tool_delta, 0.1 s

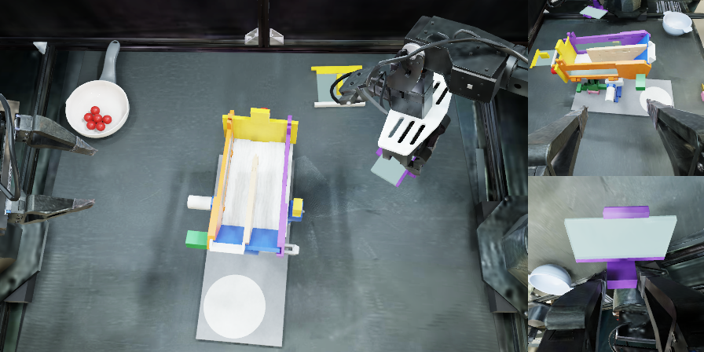R 225 689 276, 20 94 -29, 58 13 81, 28. L -222 564 208, 87 49 6, 7 0 -100, 59. Camera 868, -1 94 35, 100 1 0

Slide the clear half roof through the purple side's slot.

R508427481492499466472 L500500500500500500500
